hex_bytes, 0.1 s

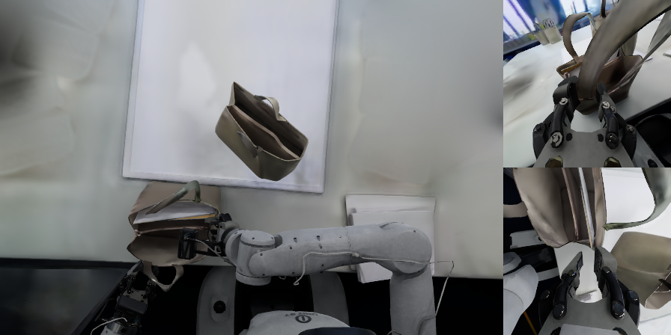R -51 1300 -71, -41 88 22, 9 -20 98, 20. L -223 1347 -179, 37 9 92, 89 24 -38, 30. Camera 1598, 4 100 6, 100 -4 0

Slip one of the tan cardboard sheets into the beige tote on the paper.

8147E281381880D7E7D56800800800800800800FFF
